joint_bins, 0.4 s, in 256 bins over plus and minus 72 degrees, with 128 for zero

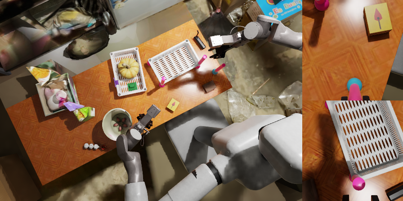R joints 93 53 -96 -102 54 51 41, 438 -114 235, 14 43 -89, 95 -31 0, 29. L joints -83 100 104 -118 -33 22 -52, 297 321 143, 17 -44 -88, -93 -36 0, 20. Camera 280 312 1258, 8 -4 -100, -46 -89 0

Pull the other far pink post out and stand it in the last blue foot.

128 128 128 128 128 128 128 109 128 128 128 129 128 127 128 115
